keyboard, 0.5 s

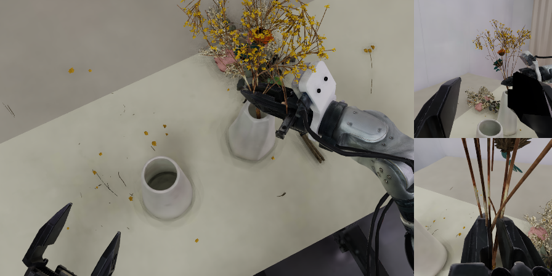R 62 665 282, -86 23 46, 49 13 86, 7. L -126 559 79, 48 -25 84, 86 -2 -50, 59. Camera 841, 0 95 31, 100 0 0

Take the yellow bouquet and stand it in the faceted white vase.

R> d1 f9 s1 z40
